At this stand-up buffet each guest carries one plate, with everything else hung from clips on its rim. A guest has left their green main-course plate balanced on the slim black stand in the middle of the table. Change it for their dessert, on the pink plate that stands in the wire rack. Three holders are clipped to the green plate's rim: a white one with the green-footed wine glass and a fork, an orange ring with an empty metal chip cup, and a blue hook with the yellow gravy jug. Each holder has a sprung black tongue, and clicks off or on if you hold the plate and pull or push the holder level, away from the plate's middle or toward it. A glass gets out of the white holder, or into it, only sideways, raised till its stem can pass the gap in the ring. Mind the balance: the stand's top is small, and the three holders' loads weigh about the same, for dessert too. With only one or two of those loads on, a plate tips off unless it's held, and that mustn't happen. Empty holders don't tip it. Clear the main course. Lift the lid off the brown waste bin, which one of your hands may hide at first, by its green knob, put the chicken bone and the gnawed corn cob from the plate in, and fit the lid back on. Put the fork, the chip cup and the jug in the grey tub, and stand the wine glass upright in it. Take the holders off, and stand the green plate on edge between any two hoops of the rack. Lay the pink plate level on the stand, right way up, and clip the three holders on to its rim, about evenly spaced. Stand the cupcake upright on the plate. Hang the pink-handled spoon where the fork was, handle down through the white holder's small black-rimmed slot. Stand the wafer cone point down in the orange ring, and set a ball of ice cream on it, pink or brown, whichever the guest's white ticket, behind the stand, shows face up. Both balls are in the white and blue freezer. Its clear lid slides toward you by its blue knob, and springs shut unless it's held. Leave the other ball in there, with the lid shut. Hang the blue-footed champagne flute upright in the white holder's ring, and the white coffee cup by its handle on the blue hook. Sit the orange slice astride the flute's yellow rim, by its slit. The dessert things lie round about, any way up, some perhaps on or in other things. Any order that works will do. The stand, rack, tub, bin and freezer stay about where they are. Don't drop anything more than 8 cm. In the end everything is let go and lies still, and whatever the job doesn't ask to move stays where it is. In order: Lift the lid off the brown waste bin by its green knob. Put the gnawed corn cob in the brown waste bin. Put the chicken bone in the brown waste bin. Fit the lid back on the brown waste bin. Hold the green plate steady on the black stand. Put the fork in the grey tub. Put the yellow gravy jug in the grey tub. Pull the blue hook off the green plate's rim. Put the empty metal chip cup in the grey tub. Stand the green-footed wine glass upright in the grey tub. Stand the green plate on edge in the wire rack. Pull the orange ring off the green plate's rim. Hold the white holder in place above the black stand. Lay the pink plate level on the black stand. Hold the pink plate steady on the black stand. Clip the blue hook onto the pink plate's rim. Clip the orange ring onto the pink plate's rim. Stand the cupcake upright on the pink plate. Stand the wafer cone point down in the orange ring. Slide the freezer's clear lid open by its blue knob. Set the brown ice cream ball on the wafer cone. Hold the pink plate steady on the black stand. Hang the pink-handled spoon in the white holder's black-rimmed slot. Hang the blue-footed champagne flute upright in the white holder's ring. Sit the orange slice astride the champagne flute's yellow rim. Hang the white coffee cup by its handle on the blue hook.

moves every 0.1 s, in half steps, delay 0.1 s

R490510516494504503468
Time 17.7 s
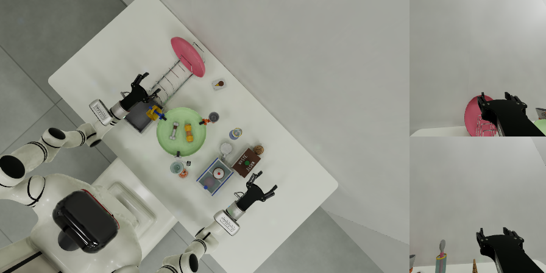C586 R563785228567473569573504431068e488760160 L458784317576471558560499420067e379759260

R480520531490506507468
R475534534483506517479
R476542535475510520495
R479540521475504523500
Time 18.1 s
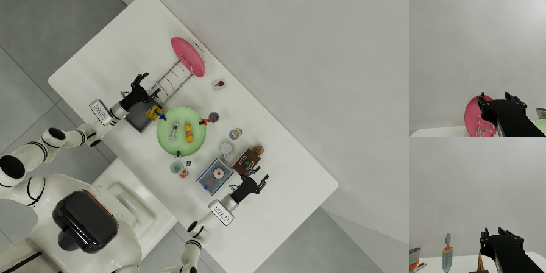C586 R557790237572487568569500427036e487760149 L458784317576471558560499420067e379759260

R487536504476498527500
R494536494475498525500
R492536497475498525500
R487536499476496527500
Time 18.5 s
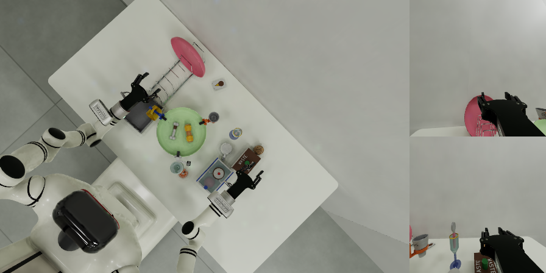C586 R555796238572510569570498428036e484758139 L458784317576471558560499420067e379759260

R486534500477496528500e482498479
R484534501476498530500
R483532506480498531500
R484532504477498531500
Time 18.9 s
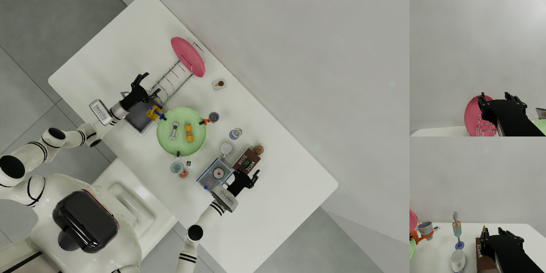C586 R551805239564538566572498431036e487755136 L458784317576471558560499420067e379759260

R493528501476498527500
R497524500475496523500
R496522501476496521500
R499512501484498513500
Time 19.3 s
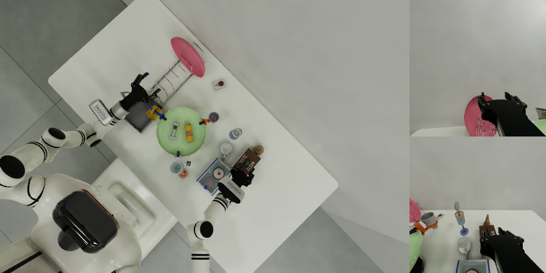C586 R549811239553561559574500433036e503747139 L458784317576471558560499420067e379759260

R500508503487498510500
R497514500487498510500
R499510501487500510500
R497512500487500510500
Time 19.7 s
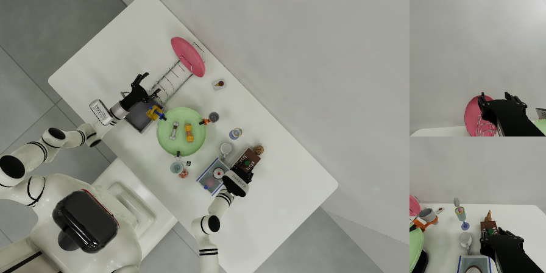C586 R548814240548569554575500434036e510741144 L458784317576471558560499420067e379759260

R500504503493498507500
R500506500493498507500
R499512499490500510500
R499506501494500506500
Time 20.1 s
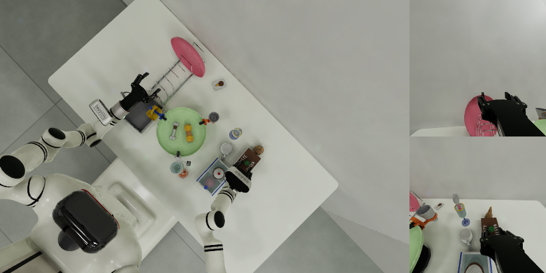C586 R547816240543575550575500434036e514738148 L458784317576471558560499420067e379759260

R503500500
hold
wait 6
R506510506
R513518510497498500500
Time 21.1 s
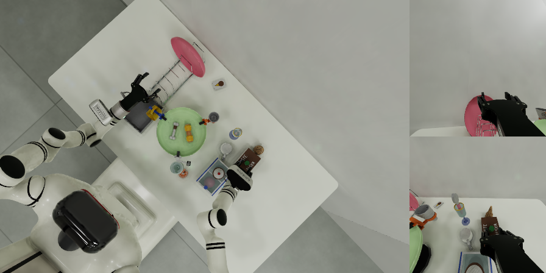C586 R547817240542577548575500434036e515736150 L458784317576471558560499420067e379759260

R509520514
R506516520
R500514514
R499508510
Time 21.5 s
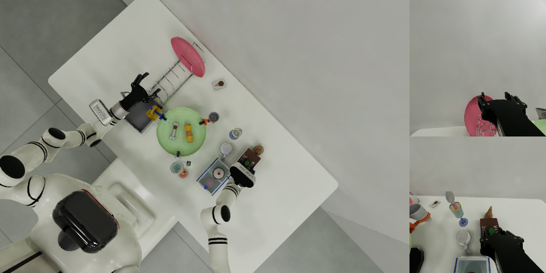C586 R550821242542577547576499435036e515737153 L458784317576471558560499420067e379759260

R499506507500500500485
R497504506500500500485
R497502506500500500476
R497500503500500500484
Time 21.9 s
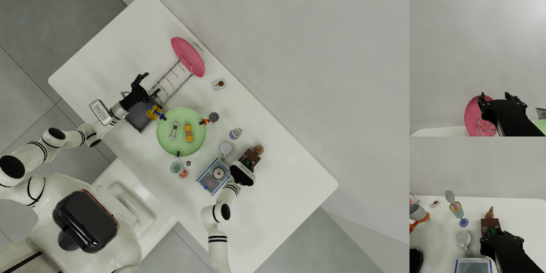C586 R550821243542577547576499435021e515737154 L458784317576471558560499420067e379759260

R499500501500500500490
R499500501500500500490
R499500501500500500490
R499498501
R499496501
R499492501
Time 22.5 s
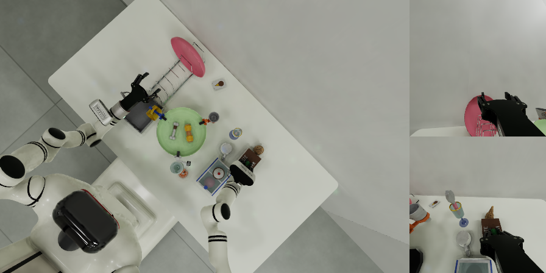C586 R550821243542578547576499435018e515737154 L458784317576471558560499420067e379759260

R500488500
R503490500
R504492501
R503484500
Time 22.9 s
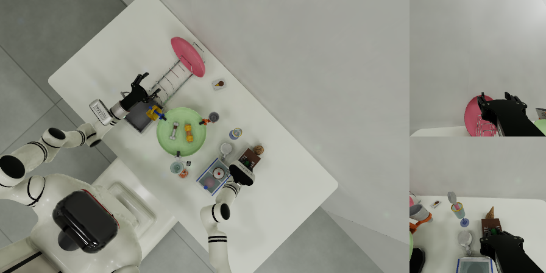C586 R549820243542578547576499435018e516736154 L458784317576471558560499420067e379759260

R503474500
R506472500
R507474499
R504484499
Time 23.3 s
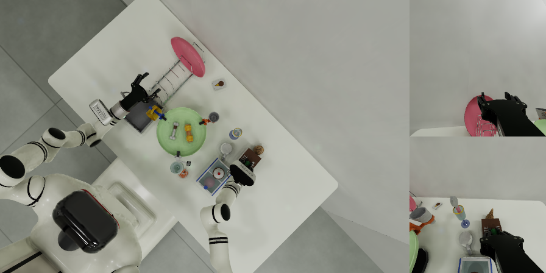C586 R549816243541578547576499435018e517735153 L458784317576471558560499420067e379759260

R506492500
R503496500
R503496500
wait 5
R520502477501494499490
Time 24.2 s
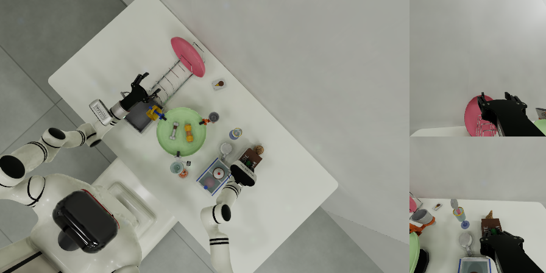C586 R550815243542578547576499435018e518733152 L458784317576471558560499420067e379759260

R537502455501488499490
R545506443499490501490
R545506446499490501490
R548506446500488500490
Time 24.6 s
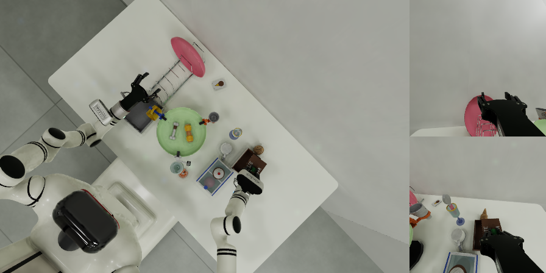C586 R556815235537577552582499443018e520726146 L458784317576471558560499420067e379759260

R551510441500488500490
R548522449501488499490
R542532460504486499490
R534536469503486500490
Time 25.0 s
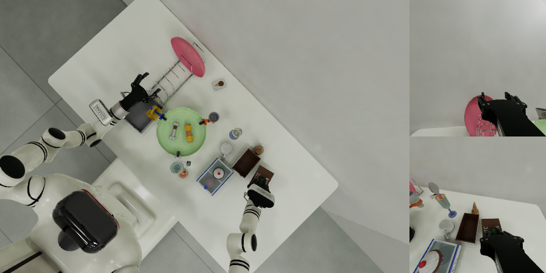C586 R564821224532578554587499450018e522719144 L458784317576471558560499420067e379759260

R530526487504490499490
R517524506504492499490
R497534506501494501490
R494532506
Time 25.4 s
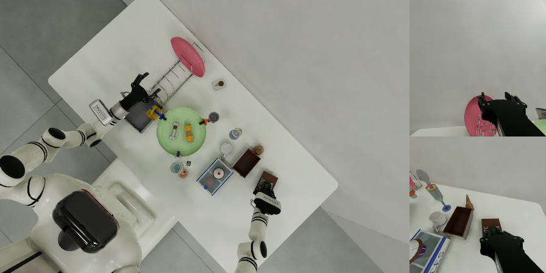C586 R570827219529577556589499455018e524718153 L458784317576471558560499420067e379759260

R492524508
R492520503
R493516499
R494514497
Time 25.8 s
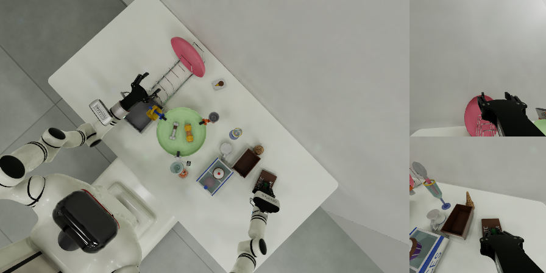C586 R570831221529577557590499456018e523722156 L458784317576471558560499420067e379759260

R494508500500500500514
R496506499500500500512
R497504497500500503509
R497504497
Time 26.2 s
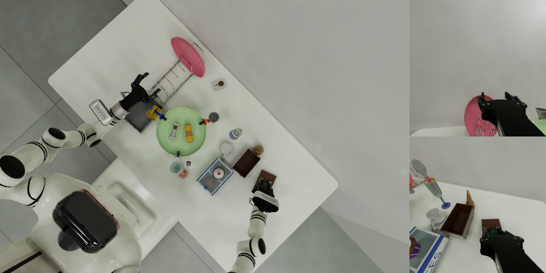C586 R569833220528577557590499456029e523723156 L458784317576471558560499420067e379759260

R497502503
R494502503
R496502499
R494490489
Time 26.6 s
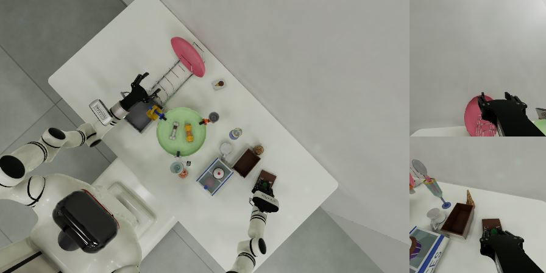C586 R568833221528577557590500457029e523722155 L458784317576471558560499420067e379759260

R496478479
R499472473
R499470470e501476451
R500482480e500488466
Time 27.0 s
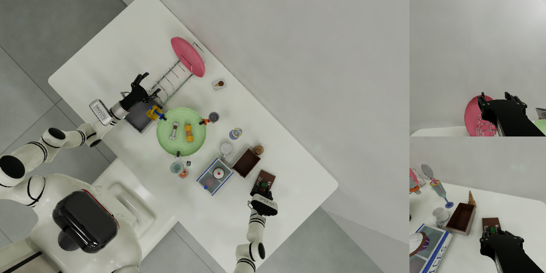C586 R566828218527577558590500457029e523719151 L458784317576471558560499420067e379759260

R504498484
R503502494
R500500500
hold
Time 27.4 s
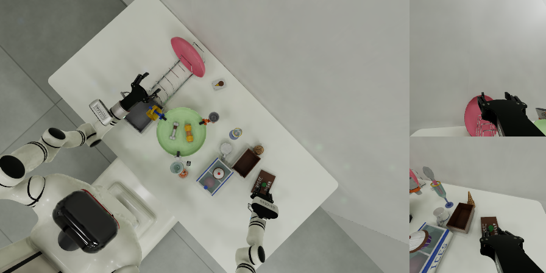C586 R567827216528577557590500457029e523718147 L458784317576471558560499420067e379759260

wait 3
R483488511499496499509
R465476524497492500509
R455470528497490500506
R458466531496488499500
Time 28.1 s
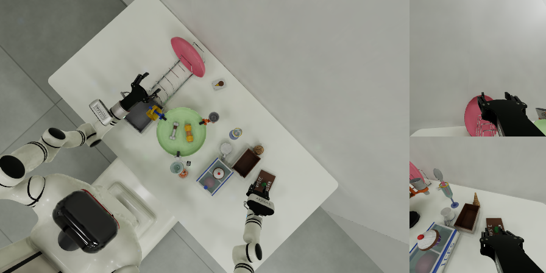C586 R561824220525578558592499461037e524716146 L458784317576471558560499420067e379759260

R451466533496488501500
R472474523497492500500
R472472525499490499500
R460468528496488499500
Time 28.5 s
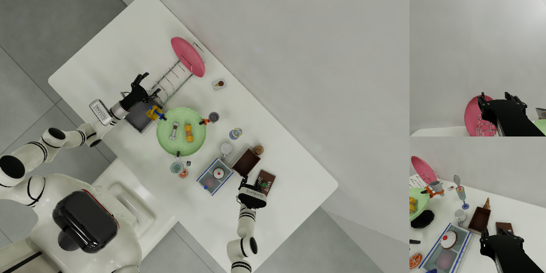C586 R552818226520580557595499468037e525710147 L458784317576471558560499420067e379759260

R449462540497486500500
R470472527499492499500
R469474525497492500500
R458470528494488500500e506462534
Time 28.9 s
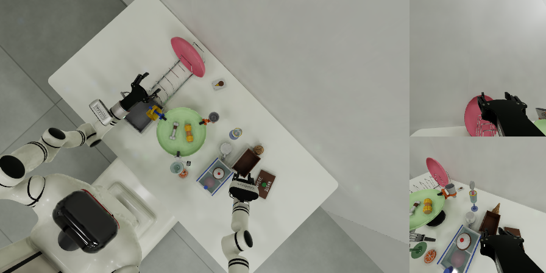C586 R543813232516581557597498476037e526706149 L458784317576471558560499420067e379759260

R449460542497486500500
R470472530499490499500
R468478527499492499500
R455476531496490499500
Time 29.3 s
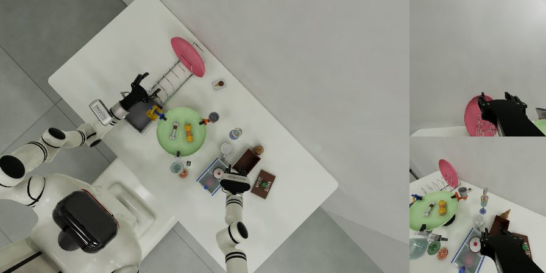C586 R535807238511582556599498483037e526700155 L458784317576471558560499420067e379759260

R442470544497486500500e496460555
R463482528499490501500e496468544
R460482534499486499500
R449488537497488500500
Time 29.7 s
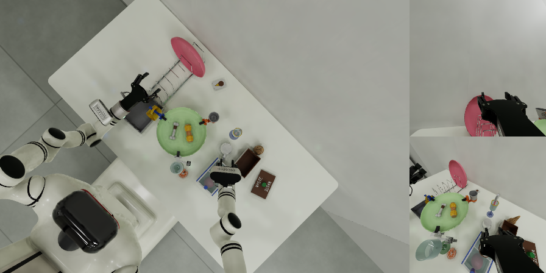C586 R526803244507583555600498491037e526694163 L458784317576471558560499420067e379759260

R435486548499484501500
R458492528499490501500
R458496528497492500500
R446502534496488501500
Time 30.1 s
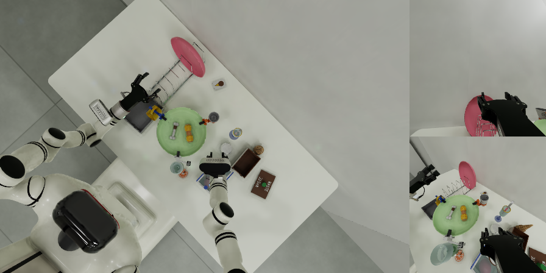C586 R517801251503584554600497499037e524692171 L458784317576471558560499420067e379759260

R431500544496484501500e475482571
R455500531497490500500
R453500533499490501500
R453506530496490501500
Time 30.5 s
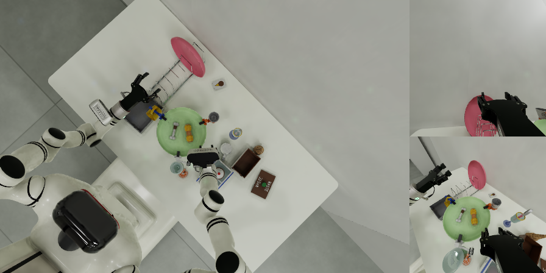C586 R506802258498586551600498507037e519689183 L458784317576471558560499420067e379759260

R446502534499488501500
R456500530499490501500
R467504518499494501500
R472500520499496501500
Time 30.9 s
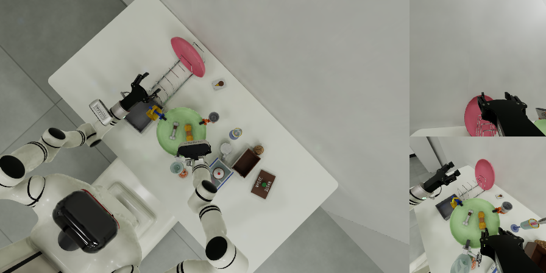C586 R498802263494587550599499514037e515688191 L458784317576471558560499420067e379759260

R479502513497496500500e476490530
R482500513
R482500510501496501500
R486502509500496500500e480492520
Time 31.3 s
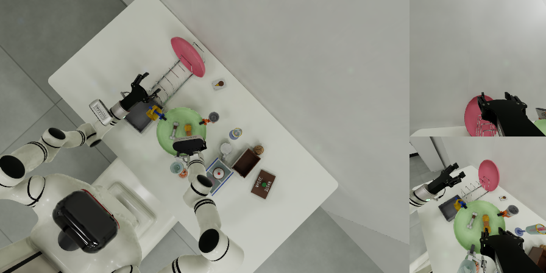C586 R494802265493587549599499516037e512687195 L458784317576471558560499420067e379759260

R489502508e476488524
R482498513500494500500
R487500507
R492500506
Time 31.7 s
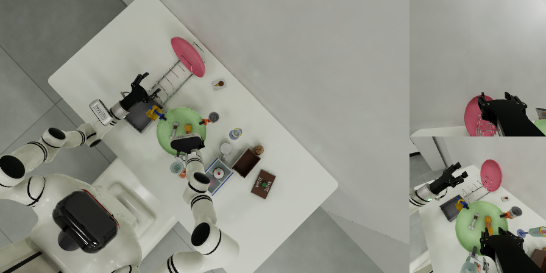C586 R493802267492587548598499518037e508685199 L458784317576471558560499420067e379759260

R496500501
hold
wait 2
R496508507
R493516513
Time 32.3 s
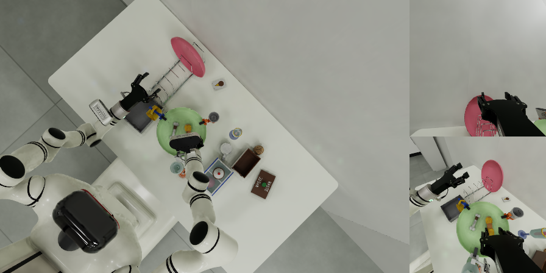C586 R492803267492587548598499518037e507685200 L458784317576471558560499420067e379759260

R490528516
R490536518
R489532514
R489524508
